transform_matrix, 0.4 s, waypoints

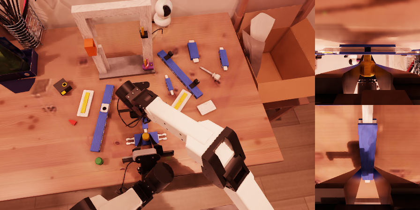R 458 -1 20, 35 -2 -94, 4 100 0, 20. L 341 3 41, 94 -2 -34, 2 100 0, 26. Camera 152 -4 752, 40 -7 -91, -16 -99 0
right matrix: -0.936 0.037 0.350 0.458 0.033 0.999 -0.016 -0.001 -0.351 -0.003 -0.937 0.020; gripper: 0.020
left matrix: -0.336 0.020 0.942 0.341 0.006 1.000 -0.020 0.003 -0.942 -0.001 -0.336 0.041; gripper: 0.026

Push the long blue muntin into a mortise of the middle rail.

right matrix: -0.941 0.028 0.337 0.445 0.029 1.000 -0.003 0.001 -0.337 0.007 -0.942 0.021; gripper: 0.000
left matrix: -0.379 0.056 0.924 0.336 0.040 0.998 -0.044 0.002 -0.924 0.021 -0.381 0.026; gripper: 0.000
